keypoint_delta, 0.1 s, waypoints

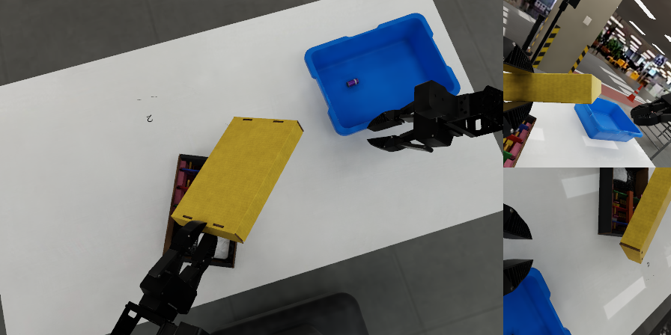R 246 837 272, -64 76 5, 8 0 100, 22. L -86 806 78, 45 22 86, 45 78 -43, 32. Camera 1024, 0 97 24, 100 0 0

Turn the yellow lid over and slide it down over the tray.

R499500501501499504501500495 L501562459449476533481484503
